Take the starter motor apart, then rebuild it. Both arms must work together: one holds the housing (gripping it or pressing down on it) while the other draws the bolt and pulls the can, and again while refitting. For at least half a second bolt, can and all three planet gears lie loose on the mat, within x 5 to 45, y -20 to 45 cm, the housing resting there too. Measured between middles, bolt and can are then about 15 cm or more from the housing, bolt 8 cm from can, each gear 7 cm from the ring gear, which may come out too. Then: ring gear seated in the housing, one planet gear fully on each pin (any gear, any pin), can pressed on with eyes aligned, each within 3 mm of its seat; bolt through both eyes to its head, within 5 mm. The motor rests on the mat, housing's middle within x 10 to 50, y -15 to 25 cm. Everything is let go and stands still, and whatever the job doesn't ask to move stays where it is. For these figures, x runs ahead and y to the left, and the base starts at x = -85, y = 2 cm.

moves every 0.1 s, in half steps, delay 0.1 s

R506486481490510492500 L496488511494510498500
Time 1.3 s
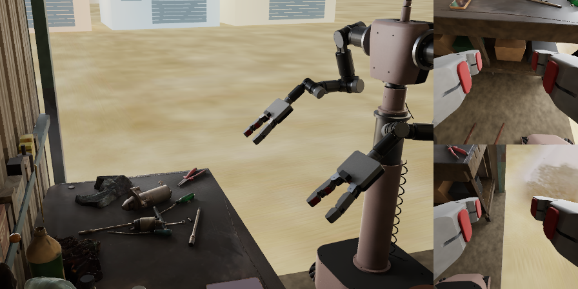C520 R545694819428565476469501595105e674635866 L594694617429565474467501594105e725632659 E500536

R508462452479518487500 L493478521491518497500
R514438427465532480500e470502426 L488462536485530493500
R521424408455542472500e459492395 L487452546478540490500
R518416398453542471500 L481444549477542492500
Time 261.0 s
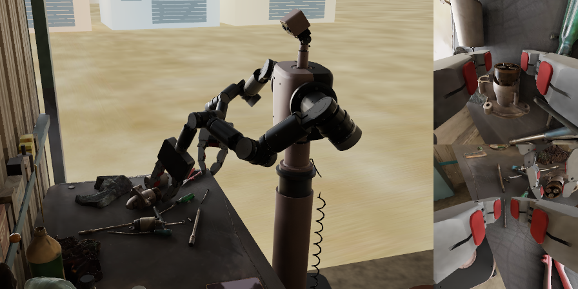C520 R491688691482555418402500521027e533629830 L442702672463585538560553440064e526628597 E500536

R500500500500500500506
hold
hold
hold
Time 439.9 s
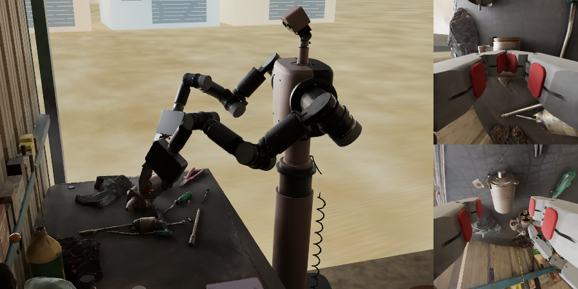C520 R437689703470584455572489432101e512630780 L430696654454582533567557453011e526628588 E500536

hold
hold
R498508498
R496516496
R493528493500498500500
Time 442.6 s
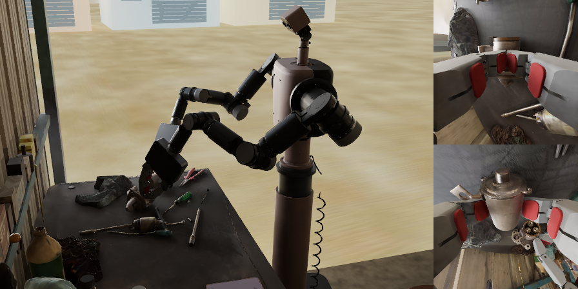C520 R434704700470584455574490433036e514634777 L430696653454582533567557453011e526628588 E500536

R507478489507494509490
R516478477513490515490
R525486466518486524490
R527496462525482532490
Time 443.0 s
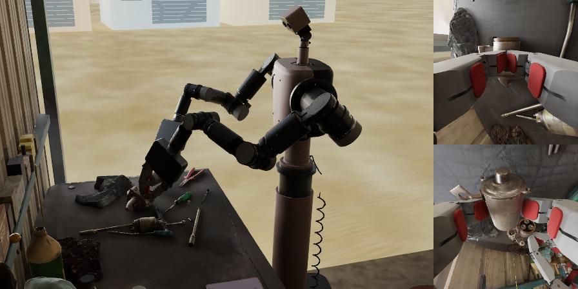C520 R435699698467584458576498436036e514634776 L430696654454582533567557453011e526628588 E500536

R529504458514488519490
R527510458504496504490
R521516464e519518457
R517516461e524520456
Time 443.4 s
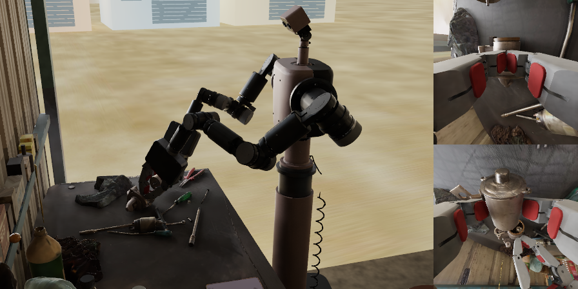C520 R441700689458584465580516443036e517638770 L430696654454582533567557453011e526628588 E500536

R517516461
R517518465
R510510481
R502502494e509506491
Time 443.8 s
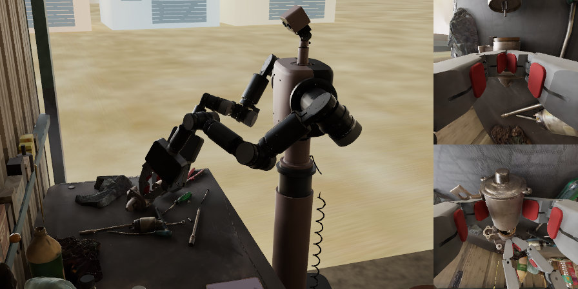C520 R444703682458584465580516443036e521641763 L430696653454582533567557453011e526628588 E500536

Re507506493
hold
hold
hold
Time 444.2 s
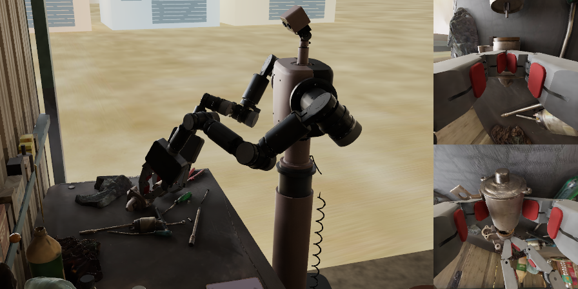C520 R445704681458584465580516443036e521641762 L430696653454582533567557453011e526628588 E500536

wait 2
R495502492
R487502485
R485500483
R485500481500502500490
R487500483
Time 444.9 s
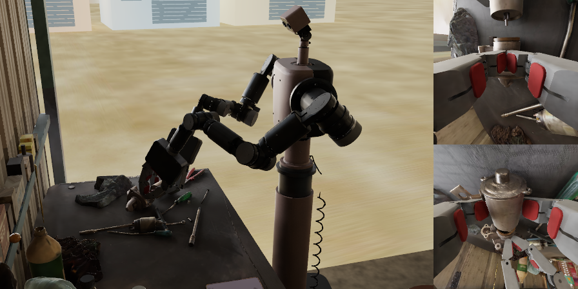C520 R442704679458584465580516443036e520639759 L430696654454582533567557453011e526628588 E500536

R491498483
R491500485
R491500485
R495500492
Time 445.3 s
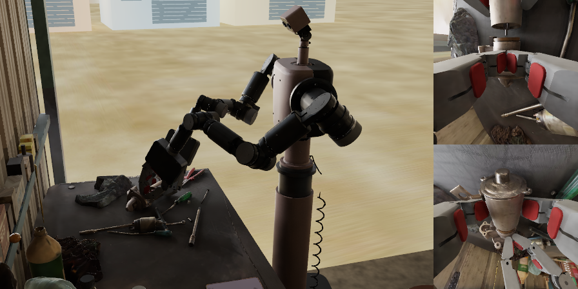C520 R440704675458584465580516442036e520636756 L430696654454582533567557453011e526628588 E500536

hold
hold
hold
R496502496
R495504494
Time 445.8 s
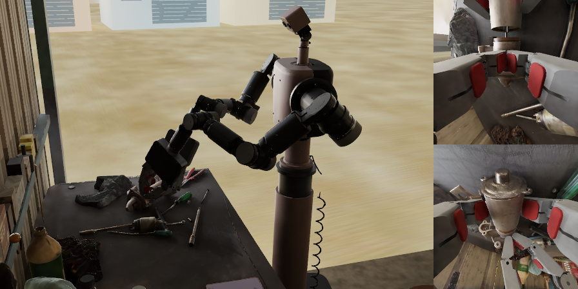C520 R439704675458584465580516442036e519635755 L430696654454582533567557453011e526628588 E500536

R495504492
R495502492
R495500492
R495502494
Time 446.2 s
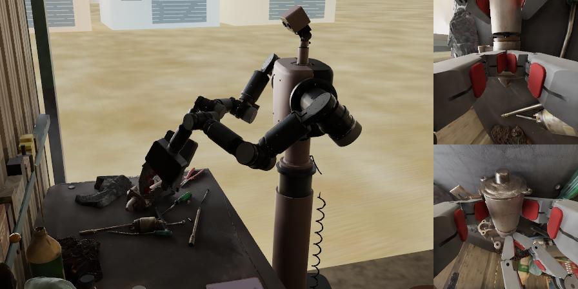C520 R438704673458584465580516442036e519634754 L430696654454582533567557453011e526628588 E500536

R496502496
hold
hold
hold
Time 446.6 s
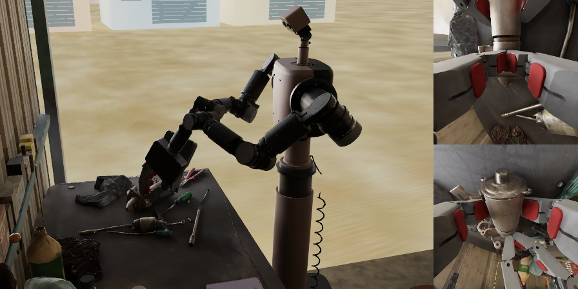C520 R437705672458584465580516442036e519633753 L430696654454582533567557453011e526628588 E500536

R500500498
R500502496 L500502500
R498502496 L498504500
R496500496 L498504500
R496500496
R497500494
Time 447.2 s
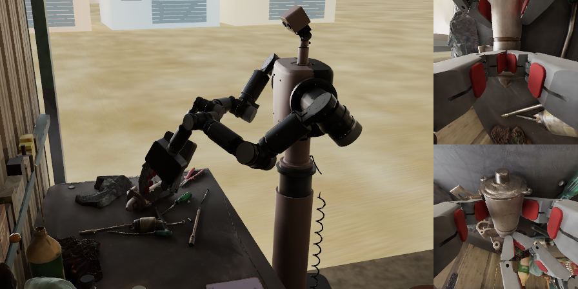C520 R437705672458584465580516442036e518632752 L430696654454582533567557453011e526628588 E500536

R497500494
R498500494
R496500496
R496500494
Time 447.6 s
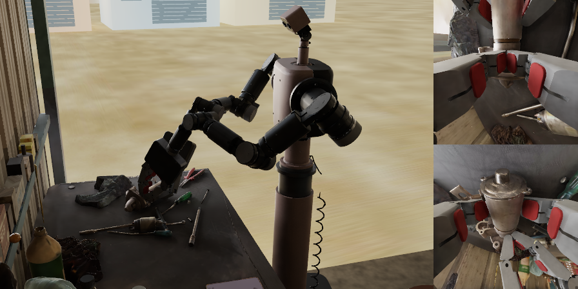C520 R436705671458584465580516442036e518631752 L430696654454582533567557452011e526628588 E500536

R496500496
R496500496
hold
hold
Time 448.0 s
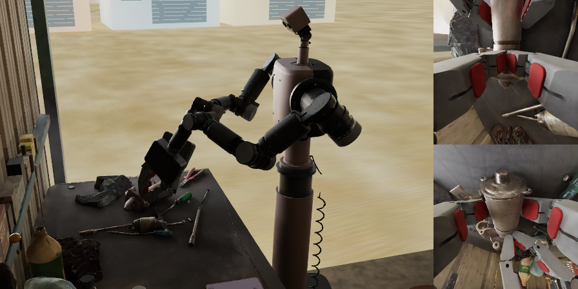C520 R436705670458584465580516442036e518629751 L429696654454582533567557452011e526628588 E500536

hold
hold
hold
R502502500
R504502502
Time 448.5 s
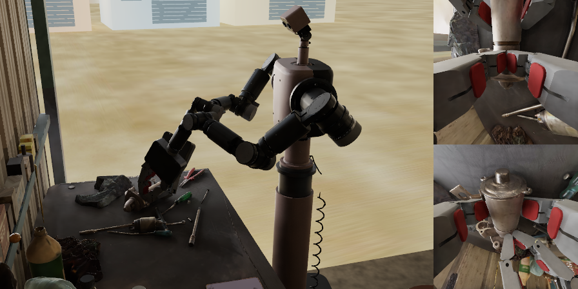C520 R436705670458584465580516442036e518629751 L429696654454582533567557452011e526628588 E500536

R502502504
R500502504
hold
R500504502
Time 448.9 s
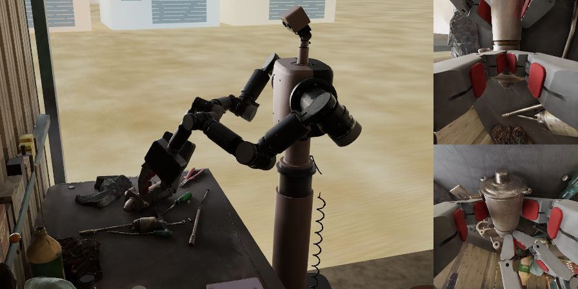C520 R436705670458584465580516442036e518630751 L429696654454582533567557452011e526628588 E500536

hold
hold
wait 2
R498500500
R498498498
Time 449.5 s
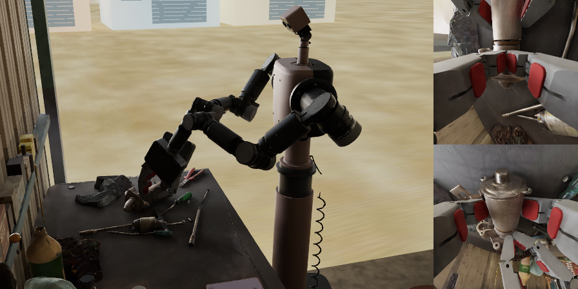C520 R436705671458584465580516442036e518630751 L429696654454582533567557452011e526628588 E500536

hold
hold
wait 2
R498502500
R498502500
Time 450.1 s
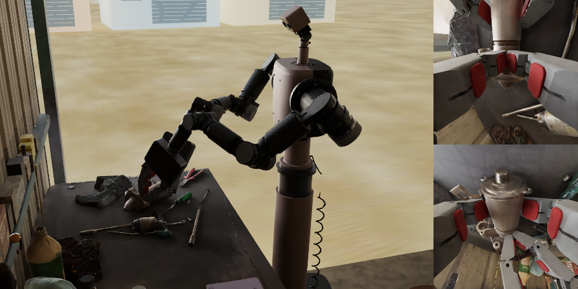C520 R436705670458584465580516442036e518630751 L429696654454582533567557452011e526628588 E500536

R498500498
R498500496
R498500498
R496500498
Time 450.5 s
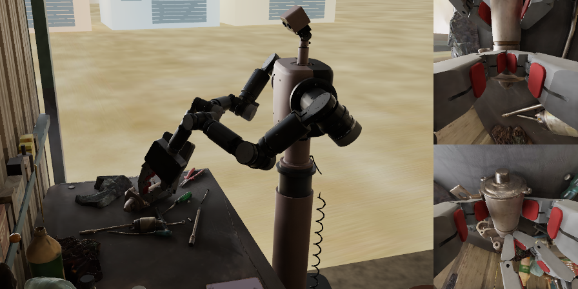C520 R435705670458584465580516442036e518629751 L429696654454582533567557452011e526628588 E500536

R496502496
R498502496
hold
hold
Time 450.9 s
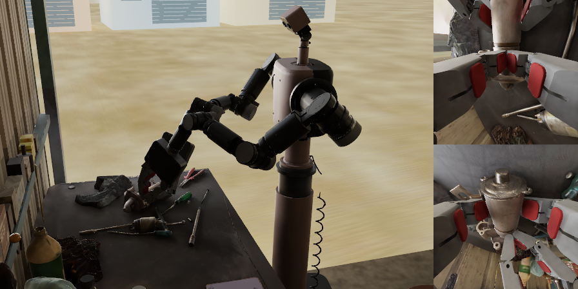C520 R435705670458584465580516442036e518629750 L429696654454582533567557452011e526628588 E500536

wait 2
R502500502
R502500504
hold
L500502500
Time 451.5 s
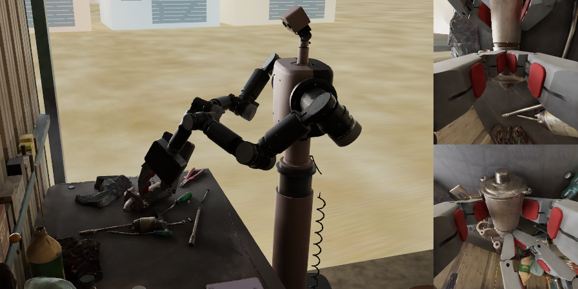C520 R435705670458584465580516442036e518629750 L429696654454582533567557452011e526628588 E500536

L498504500
L498504498
L500504498
L500504500
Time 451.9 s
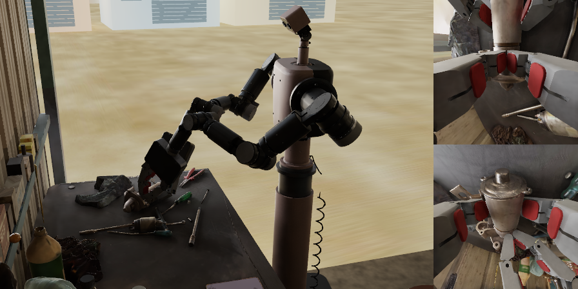C520 R435705670458584465580516442036e518629750 L429696654454582533567557452011e526627588 E500536

hold
hold
hold
hold
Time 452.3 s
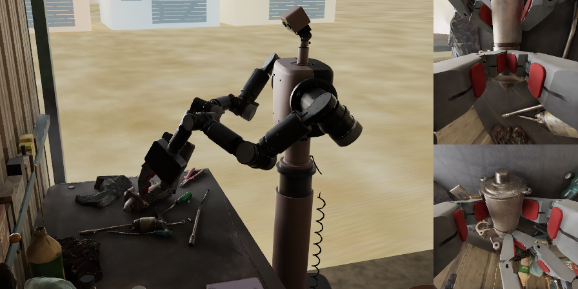C520 R435705669458584465580516442036e518629750 L429696654453582533567557453011e526628588 E500536

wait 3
R498500498
hold
R498500498
R498498500 L500506500
L498510498
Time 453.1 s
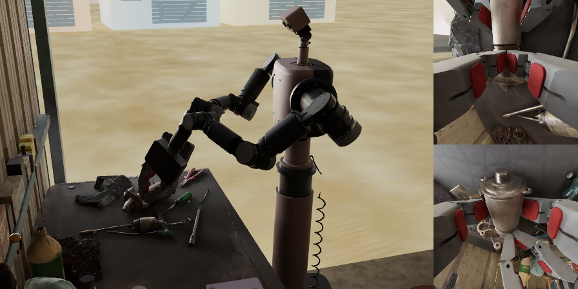C520 R435705670458584465580516442036e518628750 L429696654454582533567557452011e526628588 E500536

R498500500
hold
hold
R498500500e493494507
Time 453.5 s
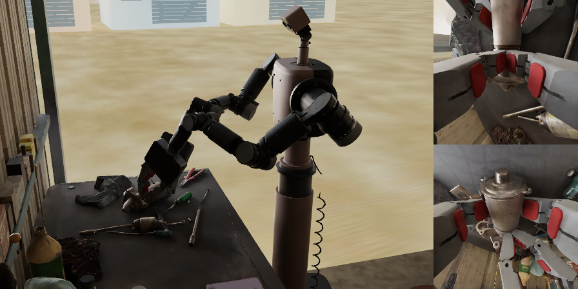C520 R434705669458584465580516442036e517628750 L429696654453582534567558453011e526628588 E500536

Re493496507
hold
hold
hold
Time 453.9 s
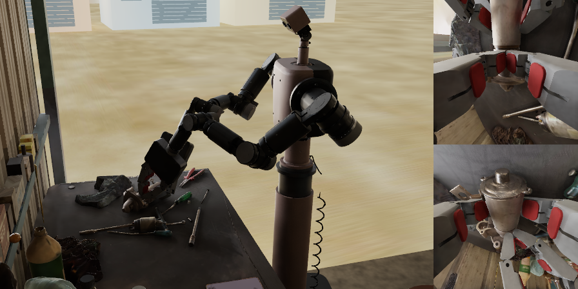C520 R434705669458584465580516442036e517627750 L429696654453582534567558453011e526628588 E500536

hold
hold
hold
R502500502 L504496498
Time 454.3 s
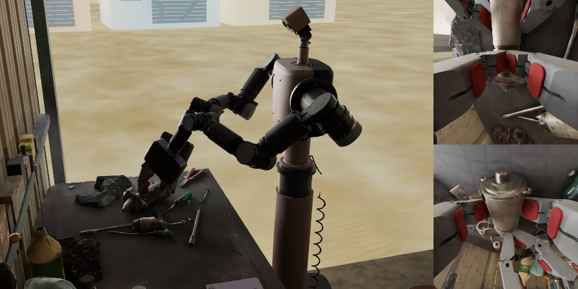C520 R434705669458584465580516442036e517627750 L429696654453582534567558453011e526628588 E500536

L506490497
R502500502 L504490494
R502500504 L502490494
L497494490
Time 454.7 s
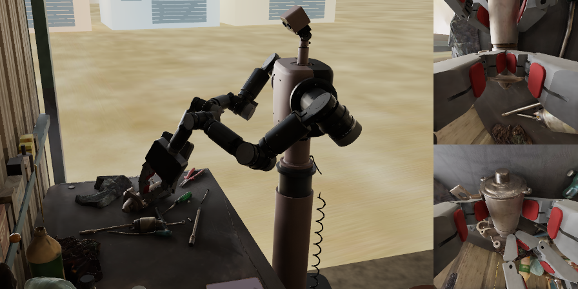C520 R434704669458584465580516442036e517628751 L430695653454582533567557452011e526628587 E500536

L491498485
L489498483
L487498485
L493498491
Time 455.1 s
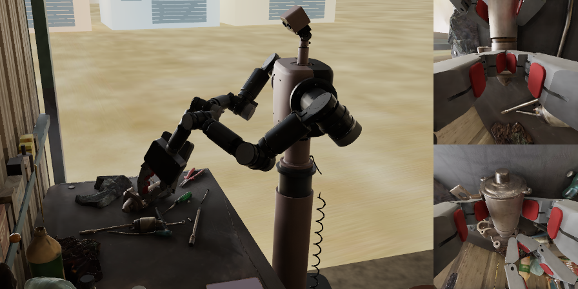C520 R434704670458584465580516442036e517628751 L429695650454582533567557452011e526627585 E500536

hold
hold
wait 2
L496502504502494502500
L493502507502488502500
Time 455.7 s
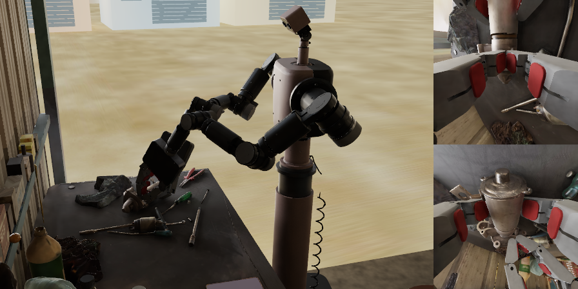C520 R434704670458584465580516442036e517628751 L428695649453582533568557453011e526627585 E500536

L497504508500492500500
L495504508
L496506504
L498506502
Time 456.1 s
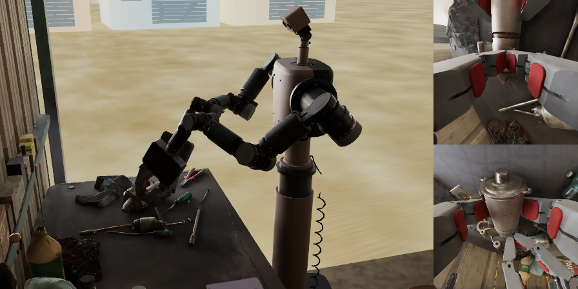C520 R434704670458584465580516442036e517628751 L428696649452582531570557457011e526628587 E500536

L498504502
L498504502
L498504502
L498504502
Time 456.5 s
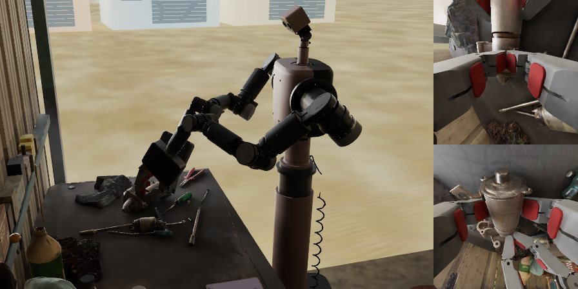C520 R434704670458584465580516442036e517628751 L427696650452582531570557457011e526628587 E500536

L498506502
L498506502
L500504502
L500506502
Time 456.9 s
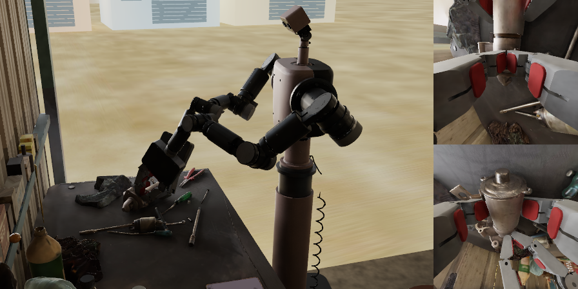C520 R435704669458584465580516442036e517628751 L426696651451581531569558457011e527628588 E500536

L498506502
L500506502
L500500500
L500500500
